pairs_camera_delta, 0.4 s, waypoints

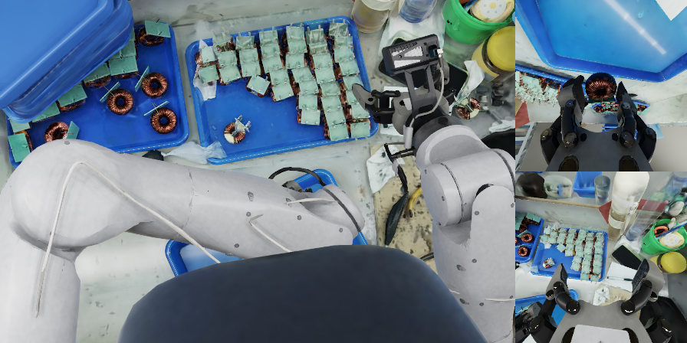R 205 -147 854, -23 -68 69, 96 -27 4, 121. L 33 65 947, -17 -3 99, -77 62 -11, 53. Camera 1034, 0 -18 -98

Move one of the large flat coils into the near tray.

L: position x=+29 y=+25 z=+54 rotation rx=-0.1 ry=-0.2 rz=-2.4 grip=-41
